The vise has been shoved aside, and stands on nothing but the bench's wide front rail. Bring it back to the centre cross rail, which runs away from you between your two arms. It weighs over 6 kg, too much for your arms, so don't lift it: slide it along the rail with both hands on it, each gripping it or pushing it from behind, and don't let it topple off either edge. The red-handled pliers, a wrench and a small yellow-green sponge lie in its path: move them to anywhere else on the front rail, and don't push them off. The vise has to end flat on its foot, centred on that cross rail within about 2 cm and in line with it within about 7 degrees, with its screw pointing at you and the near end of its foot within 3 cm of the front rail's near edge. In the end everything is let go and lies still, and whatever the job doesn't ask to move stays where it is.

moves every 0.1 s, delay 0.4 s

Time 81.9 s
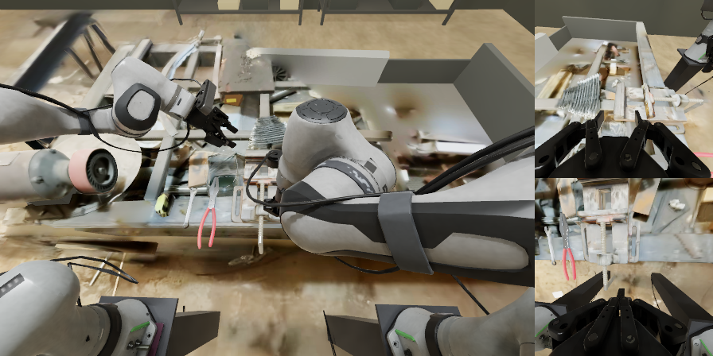C559 R508640301492599492600508499001e590511239 L470641373570571495499494400066e347559292

L501501503
L502501503
L502501503
L502502502
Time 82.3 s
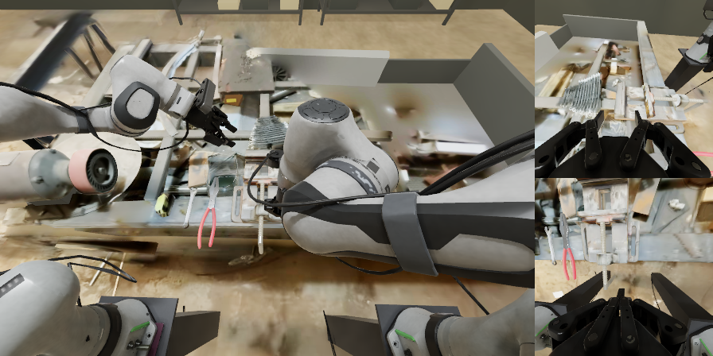C559 R508640301492599492600508499001e590510239 L469640374569572496500494400066e347558292

L502502502
L502502501
L502501501
hold
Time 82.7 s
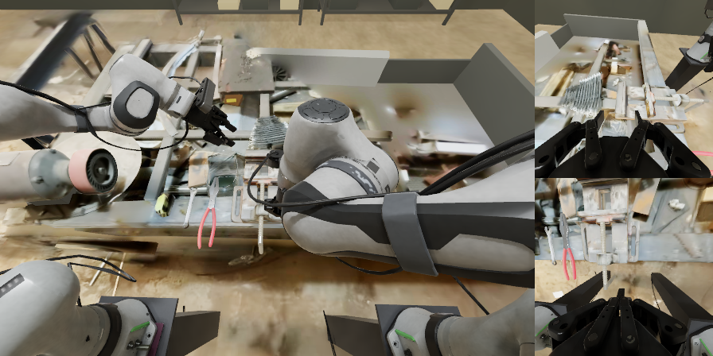C559 R508640301492599492600508499001e590510239 L469640374569572497501494400066e348558292

hold
hold
hold
hold
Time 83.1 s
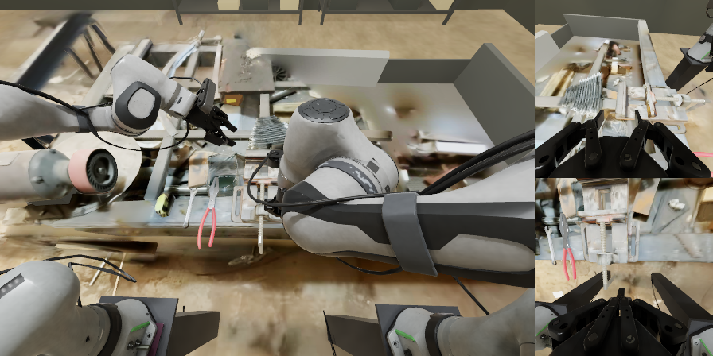C559 R508640301492599492600508499001e590510239 L469640375569572497501495400066e348558292

hold
hold
hold
hold
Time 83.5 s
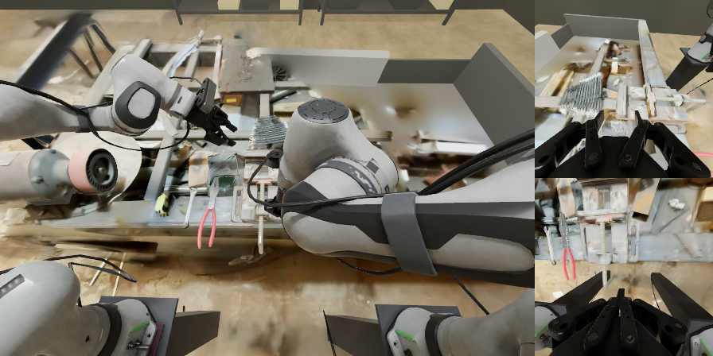C559 R509640301492599492600508499001e590510239 L469640375569572497501495400066e348558292

hold
hold
hold
hold
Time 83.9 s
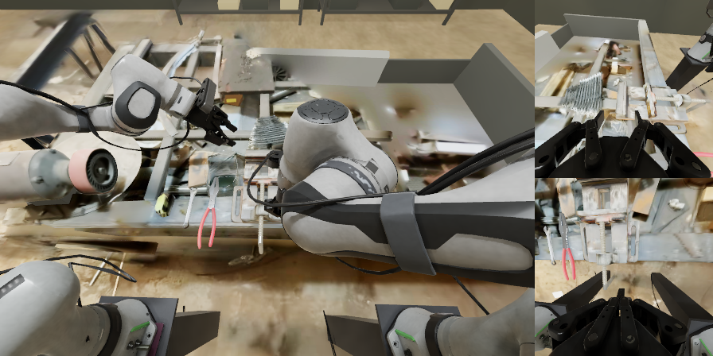C559 R508640301492599492600508499001e590510239 L469640375569572497501495400066e348558292

hold
hold
hold
hold
